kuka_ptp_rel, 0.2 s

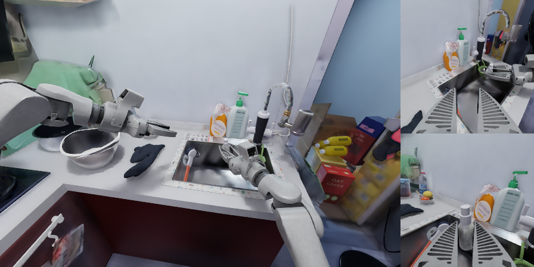R joints -65 3 -5 -127 -16 -30 24, 620 -85 115, 92 35 -19, 37 -92 12, 33. L joints 30 61 0 -121 -55 61 -35, 573 145 227, 52 -67 -53, -78 -62 1, 47. Base. Camera 44 28 554, 84 0 -54, 0 -100 1

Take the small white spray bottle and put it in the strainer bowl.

R: PTP_REL {A1 2.16, A2 -1.66, A3 -6.44, A4 -1.47, A5 -3.08, A6 -3.73, A7 -1.83}
R: GRIP(19.8)
L: PTP_REL {A1 -4.86, A2 -1.99, A3 5.33, A4 -0.37, A5 0.43, A6 0.09, A7 0.01}
L: GRIP(48.8)
